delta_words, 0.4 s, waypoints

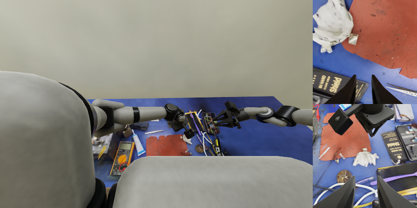R 314 470 316, -78 62 6, 7 -1 100, 27. L 126 597 344, 2 100 1, -86 2 -52, 20. Base. Camera 659, 0 72 69, 100 1 0

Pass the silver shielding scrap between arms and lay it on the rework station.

R right 0 open 1 L right 26 near 4 cw 13 open 1 B500500500
